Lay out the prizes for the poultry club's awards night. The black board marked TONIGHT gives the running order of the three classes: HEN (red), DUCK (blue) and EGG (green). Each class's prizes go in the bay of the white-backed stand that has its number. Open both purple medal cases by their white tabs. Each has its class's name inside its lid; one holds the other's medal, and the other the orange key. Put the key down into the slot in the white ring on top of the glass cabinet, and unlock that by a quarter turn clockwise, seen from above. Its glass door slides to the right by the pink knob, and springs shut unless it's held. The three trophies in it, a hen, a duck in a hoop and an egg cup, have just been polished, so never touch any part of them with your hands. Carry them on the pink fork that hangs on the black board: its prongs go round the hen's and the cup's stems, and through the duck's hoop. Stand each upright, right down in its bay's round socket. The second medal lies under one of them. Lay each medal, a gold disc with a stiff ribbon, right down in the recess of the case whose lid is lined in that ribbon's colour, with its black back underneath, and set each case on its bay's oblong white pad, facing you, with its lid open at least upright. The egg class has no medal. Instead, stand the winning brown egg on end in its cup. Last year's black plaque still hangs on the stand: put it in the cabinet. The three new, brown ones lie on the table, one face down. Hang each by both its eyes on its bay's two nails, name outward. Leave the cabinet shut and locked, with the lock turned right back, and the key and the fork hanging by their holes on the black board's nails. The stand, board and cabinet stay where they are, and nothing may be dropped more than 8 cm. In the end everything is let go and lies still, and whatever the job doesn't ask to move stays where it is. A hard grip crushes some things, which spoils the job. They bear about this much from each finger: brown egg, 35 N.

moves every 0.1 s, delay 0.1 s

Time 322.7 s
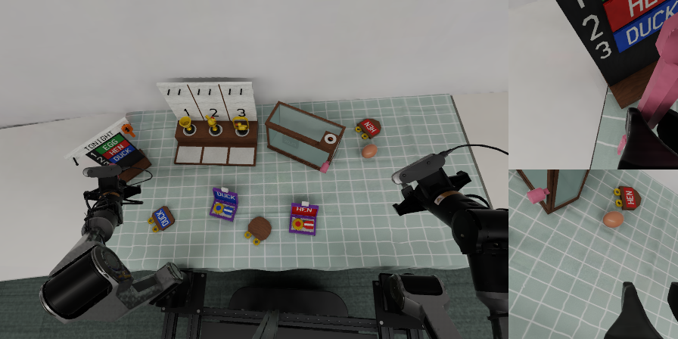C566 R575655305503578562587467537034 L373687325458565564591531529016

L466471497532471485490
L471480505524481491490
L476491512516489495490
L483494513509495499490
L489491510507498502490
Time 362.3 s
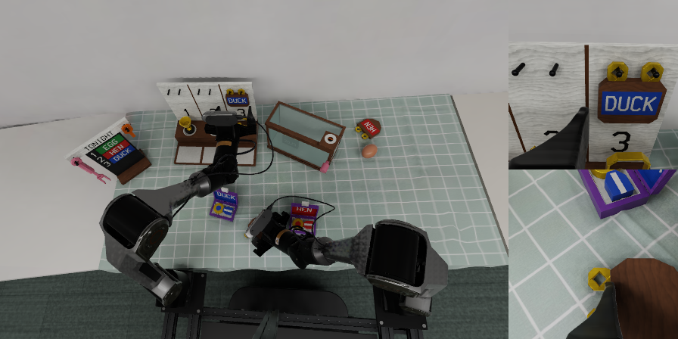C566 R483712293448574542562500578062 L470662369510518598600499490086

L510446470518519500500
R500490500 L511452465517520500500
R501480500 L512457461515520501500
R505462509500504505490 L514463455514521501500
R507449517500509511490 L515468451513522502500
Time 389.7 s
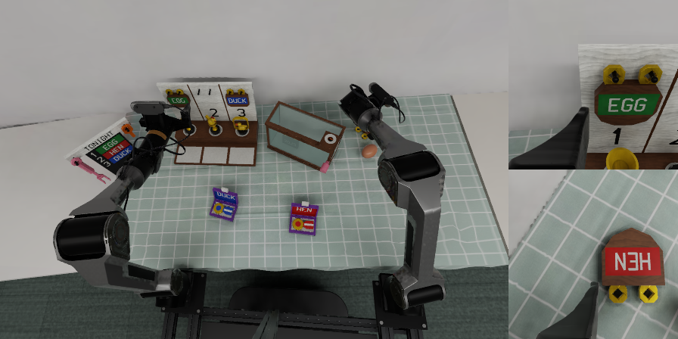C566 R575701374543587525551499414085 L423663375508532594600500492086

R513520511501500500500 L499501497
R510516508 L499501497
R508513507 L499501497
R506510507 L498501497
R506510507 L498501496
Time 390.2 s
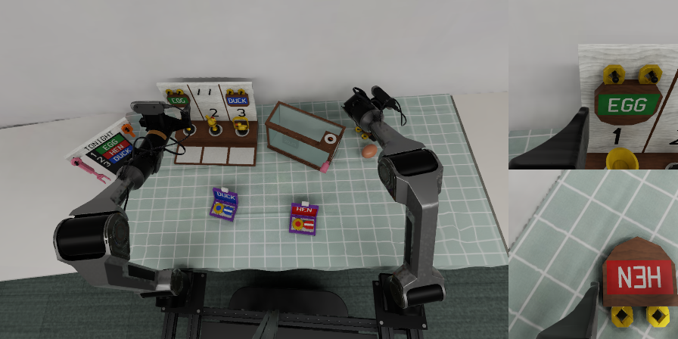C566 R579708376543587524551499414085 L423663375508532594600500492086

R506509507 L499501496
R505507506 L499501497
R505506506 L499501497
R505507506 L499501497
R505507506 L499501497
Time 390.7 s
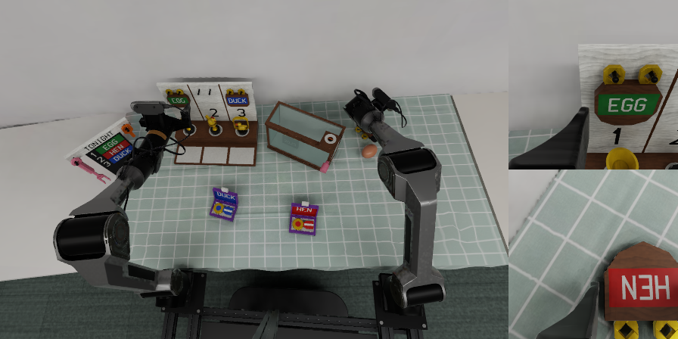C566 R581711377542587525551499414085 L423663375508532594600500492086

R504505505 L499501497
R502502504 L498501497
R501500503 L498501497
R501499503 L499501497
R501499503 L499501497
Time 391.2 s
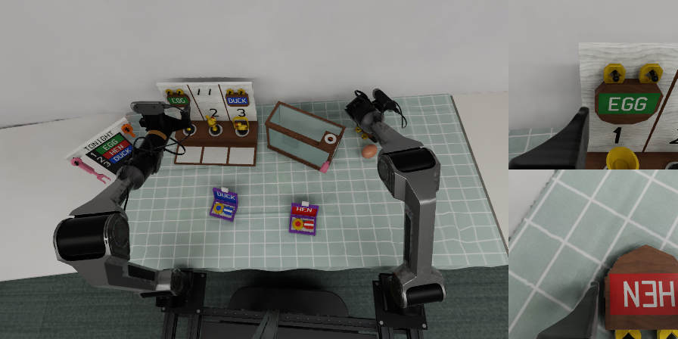C566 R581713378542587525551500414085 L423663375508533594600500492086

R501500503 L499500497
R501500503 L499500497
R501499503 L499500497
R501500503 L499501497
R501499503 L499501497
R501499503 L499501497
R501499503 L499501498
R501500503 L499501498
R501500503 L499501498
R501500503 L499501498
R501500502 L499501497
R501500502 L499501498
R501500502
R501500502
R501500502501500500460
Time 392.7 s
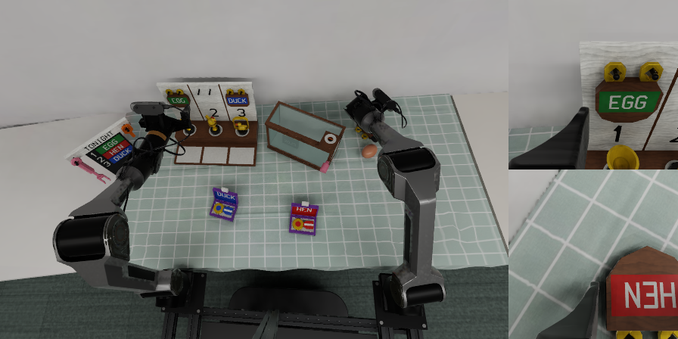C566 R582713378542587525551500414085 L423663374507533594600500492086

R501500502501500500460
R501500502501500500460
R501500501500499500460
R501500501500499500460
R501500501500500500460
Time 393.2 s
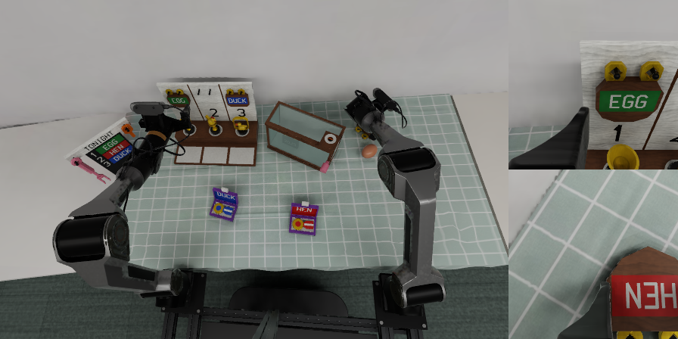C566 R582713378542587526551500414069 L423663374507533594600500492086

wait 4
R500490500
R500480499
R494461495501498500490
R488443491503497500490
R479430483505495500490
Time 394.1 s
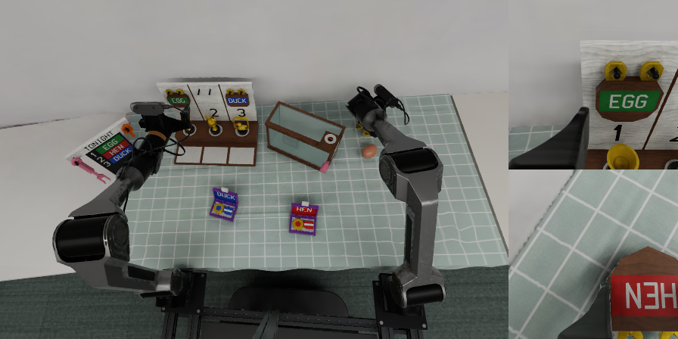C566 R582706379542586527552502415069 L423663374507533594600500492086

R472428476505494499490
R467433469504492499490
R468436465504491499490
R464446464503488499490
R460453465503486499490
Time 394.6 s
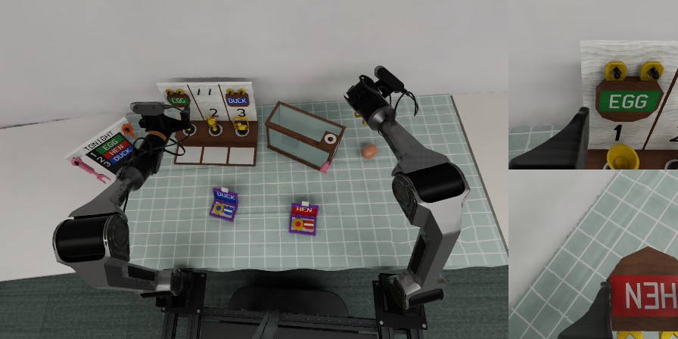C566 R571677371539583540560510421069 L423663374507533594600500492086

R450465467503481499490
R442475468502477498490
R433483468502473497490
R428488469503470497490
R425490466504467497490
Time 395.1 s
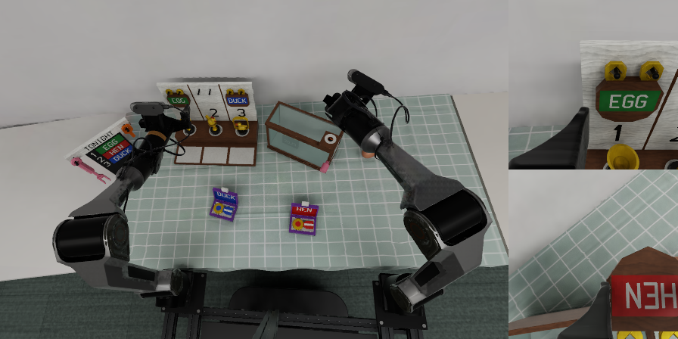C566 R548665359527581552580511441069 L423663374507533594600500492086

R426490463504467498490
R430492459504467498490
R433493457504468498490
R438503459503470497490
R442512463502471497490
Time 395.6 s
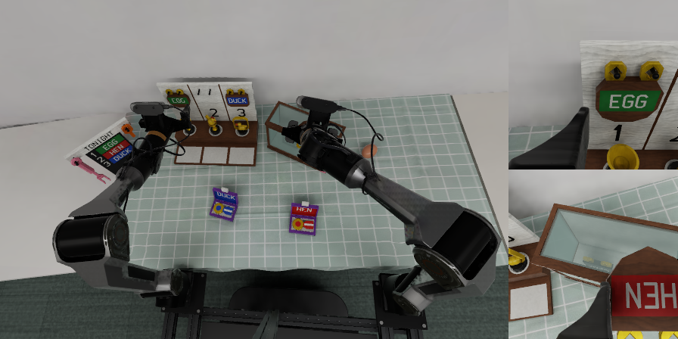C566 R519663344503579562598510481069 L423663374507533594600500492086

R448529471500475496490
R452541477498477495490
R457558481495480493490
R461569483493482492490
R466575482493483492490
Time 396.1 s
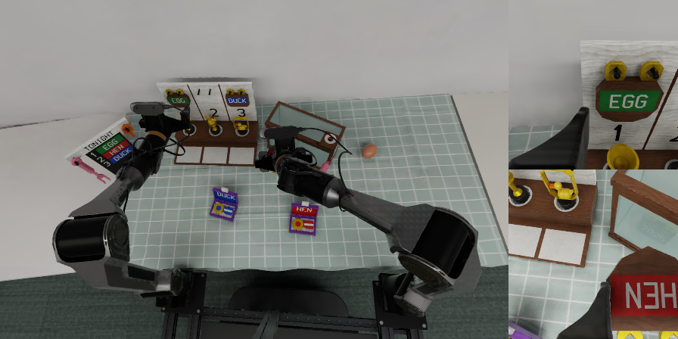C566 R499677335489581558599505512069 L423663374507533594600500492086

R469576480493484493490
R478567483495487495490
R486558487496492498490
R493534492498496500490
R496516494
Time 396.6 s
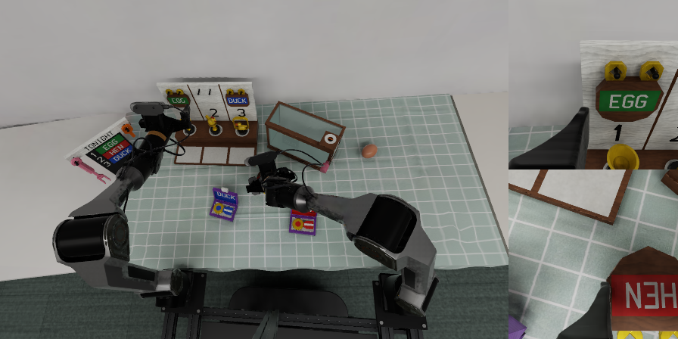C566 R491705329487586549596499528069 L423663374507533594600500492086

R497504496
R498502496
R498502496
R498502495
R499502495
R499502496
R499502496
R498502495
R499502495
R499502496
R499502495
R498506495
R498509495
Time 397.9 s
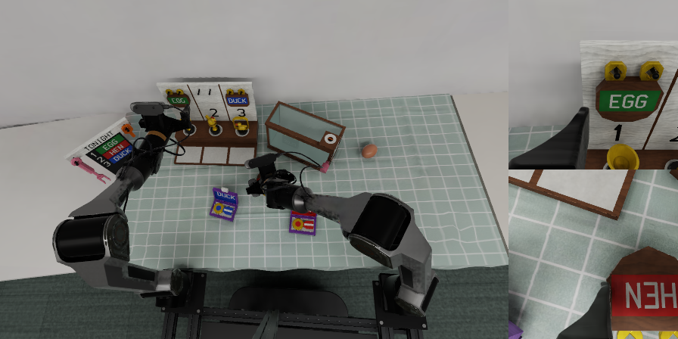C566 R490707329486586548596500528069 L423663374507533594600500492086

R498511495
R498512494
R498512494
R498510494
R499507494
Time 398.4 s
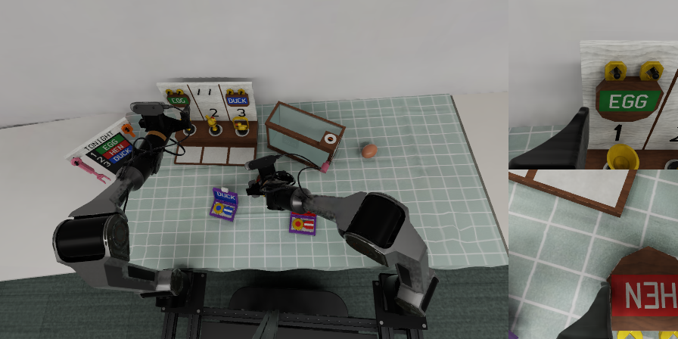C566 R490710330486586549596500528069 L423663374507533594600500492086

R499506494
R499505494
R499505494
R499506494
R499505494499498499520
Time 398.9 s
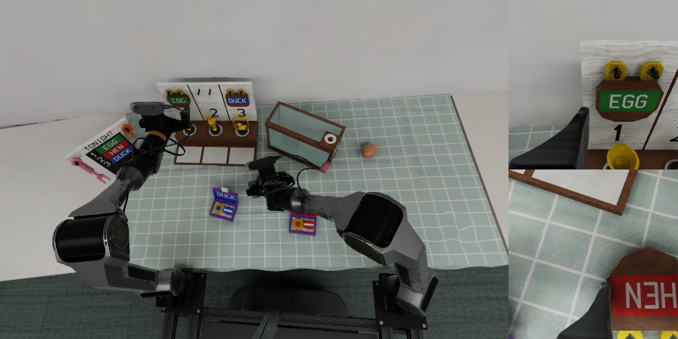C566 R490711330486586549596500528069 L423663374507533594600500492086

R500504494499498499520
R500504494499498499516
R500504494
R500504494
R500504494
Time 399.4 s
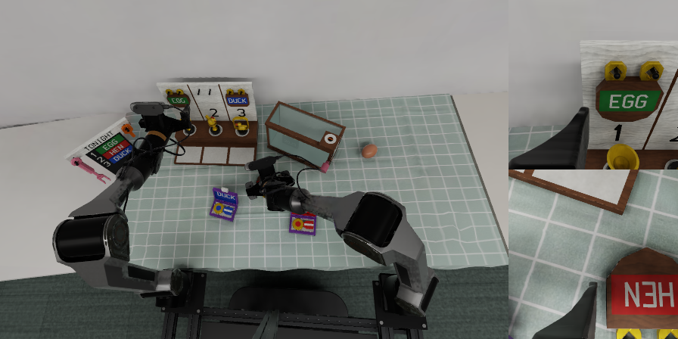C566 R490712329486586549596500528087 L423663374507533594600500492086

R500504494
R500503495
R500502496
R500501498
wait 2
R503484491 L518507493494507512500
R506468483 L536515487489514524500
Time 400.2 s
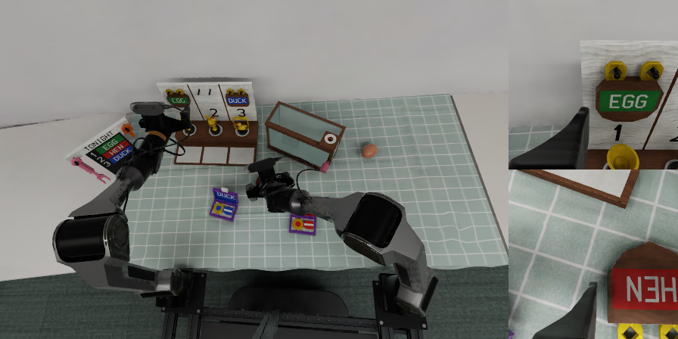C566 R490712328486587548595499530087 L423663374507534594600501492086

R520452479499502500500 L548522479485521534500
R534444481499505500500 L553524474484526538500
R554451483499507500500 L550524469485528539500
R566459483498509500500 L547523466486529539500
R573467485498510501500 L543521465487531538500
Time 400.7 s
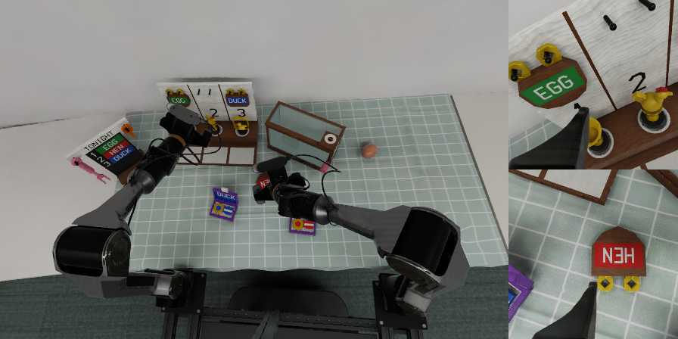C566 R499694320484587548596502528087 L441671364514555582583538460086

R574471486497511501500 L539519464488531536500
R573472489498513502500 L538519465488533534500
R572471492498515503500 L538517467488534532500
R571468495499518506500 L538516471489536532500
R571465496499520507500 L539515473489538532500
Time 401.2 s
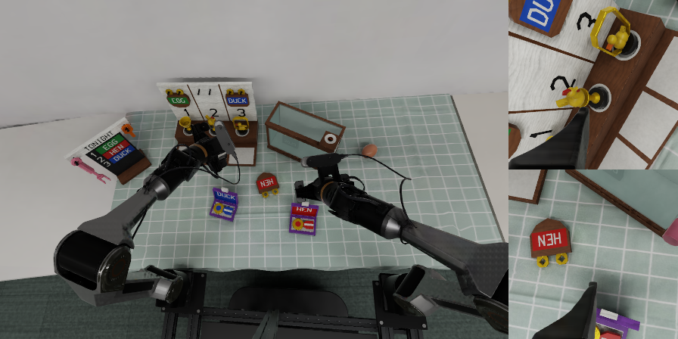C566 R528680315489587548599506512087 L457679349515575564531558425086

R567464494500520509500 L541518475488540532500
R563464491501519509500 L541521476487541532500
R556465485502517510500 L542522477487542530500
R551466480504516510500 L541522477487542529500
R543467474505514510500 L540521474487542527500
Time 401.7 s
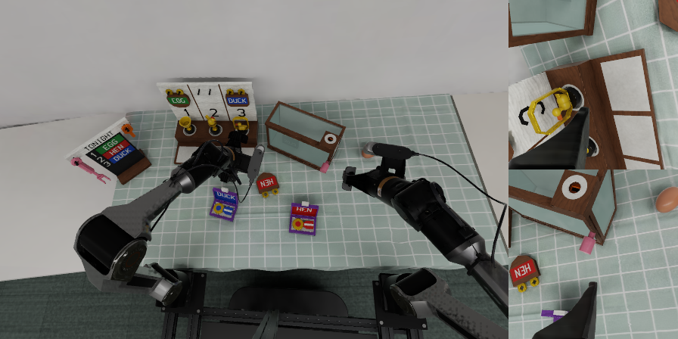C566 R554665313491584554597519485087 L473685339511589544461545419086

R538468471506513509500 L539521472487543526500
R523480479504508506500 L538522468486545526500
R510490488502503503500 L538522465486546526500
R502496495 L527526473488536520500
R501498497 L516529482491524514500
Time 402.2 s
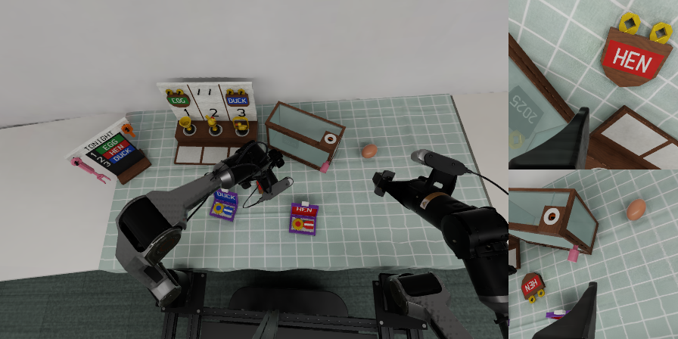C566 R565655305491578562592530475087 L488693328499597526411511455086

R500499498 L506522491495512508500
R500500498 L503513496498506504500
R500499498 L503505498499503502500
R500499498 L502503499
R500499498 L502504499
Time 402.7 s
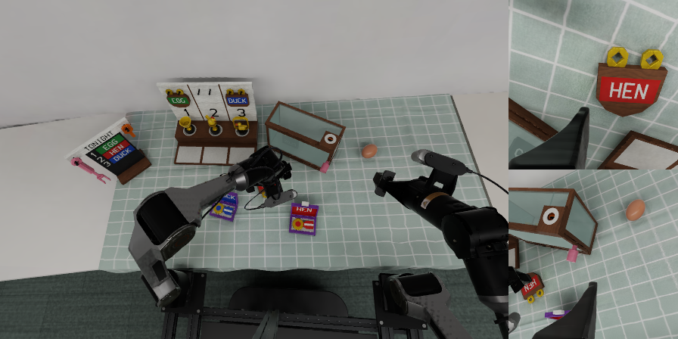C566 R565655305491578562592529475087 L490698324494598521406502467086

R500499498 L502504499
R500499498 L502503499
R500499498 L502503499
R500499498 L502503499
R500499498 L502503499
R500499498 L502503499
R500499498 L501503499
R500499498 L500502499
R500499498
R500499498
hold
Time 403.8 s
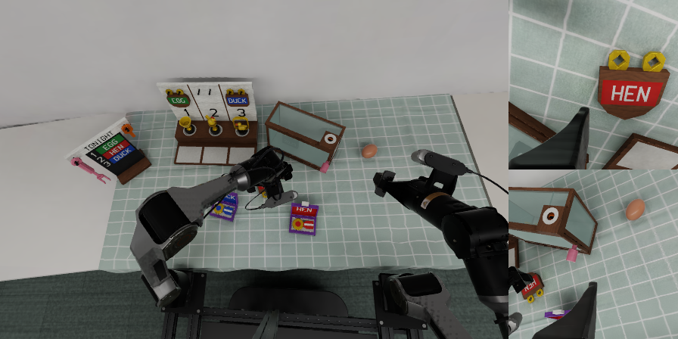C566 R566655305491578561592529475087 L491699324494598521405501468086

hold
L499511503500501500500
L498520506500502500500
L498524508
L498520507
L497517507500501500500
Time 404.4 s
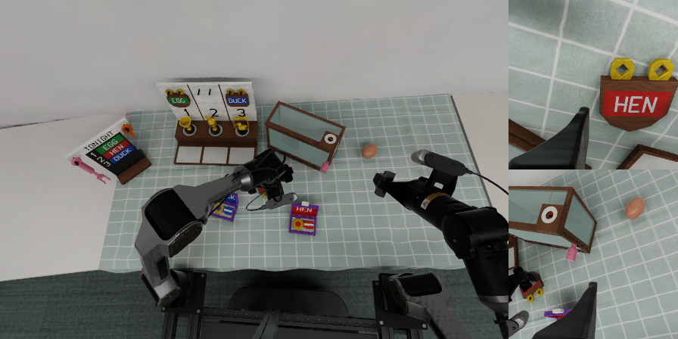C566 R566655304492579561592529475087 L491704325494598520404500471086

L497514506
L496514506
L496512505
L497511505
L497510504
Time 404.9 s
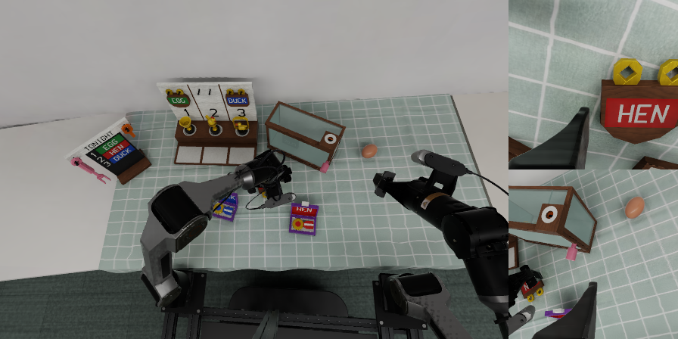C566 R565655304491579561592530475087 L490709327494598519404500471086

L497511504
L497510504
L496508503
L496505502
L497503502
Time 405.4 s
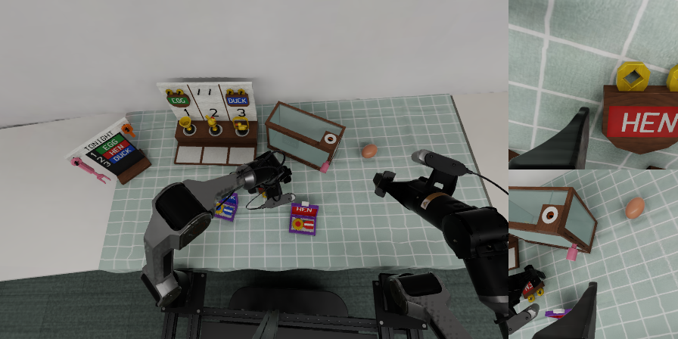C566 R565655304491579561592530475087 L490712327494598520404500472086

L497502502
L497502502
L497502502
L497502502
L497502502
L498502501
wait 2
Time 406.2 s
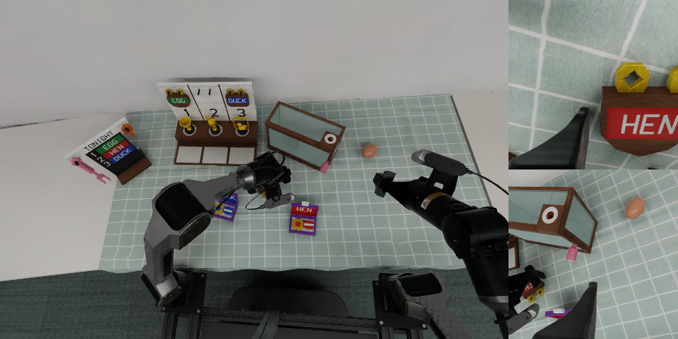C566 R565655304491579561592530475087 L490713327494598520404500472086

hold
L499500500500500500460
L499500500500500500460
L500500500500501500460
L500500500500500500460
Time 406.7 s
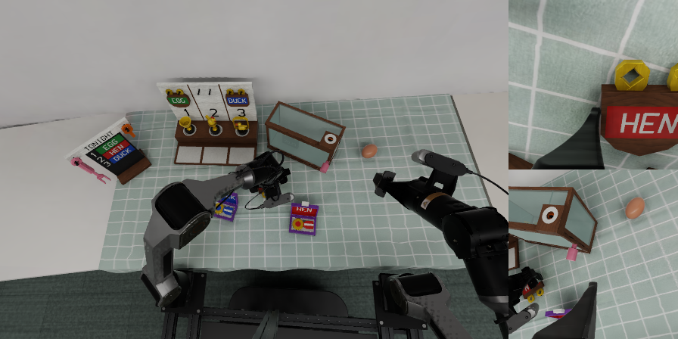C566 R565655304491579561592530475087 L490713328494598520404500471069

L500500500500500500460
L500500500500500500460
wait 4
L500490500
L500480500
L501474503501495495490
L502469506503489491490
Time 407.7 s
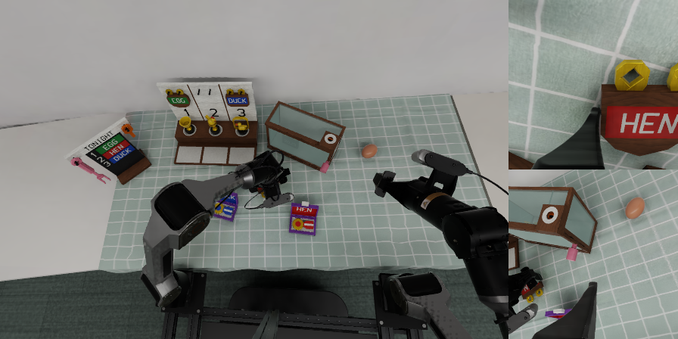C566 R565655304491579561592530475087 L489711328494598520404499472069

L505473512505477481490
L505480516506468474490
L505484520506462470490
L504484522506461468490
L501480524506460468490
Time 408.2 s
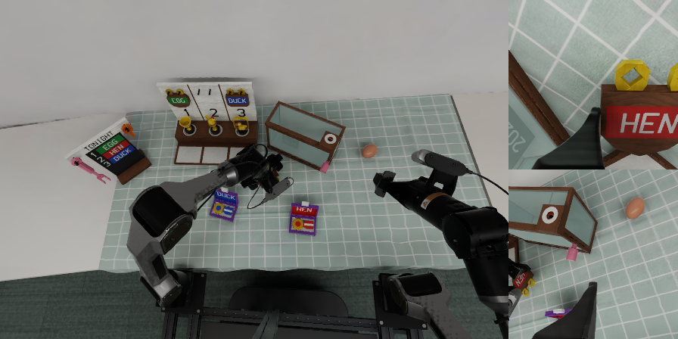C566 R565655304491579561592530475087 L489705333511596526422524442069

L499477525506460467490
L495474526506460467490
L491472527506460466490
L484467530507458463490
L479463532508456461490
